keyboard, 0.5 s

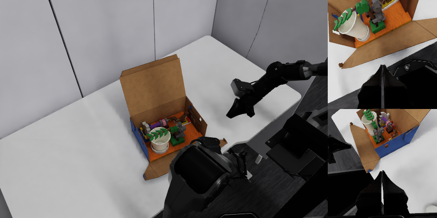R 250 766 620, -61 77 -19, -3 22 98, 0. L 109 824 429, -39 83 40, 92 37 14, 0. Camera 879, 0 76 64, 100 0 0

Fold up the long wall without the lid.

-
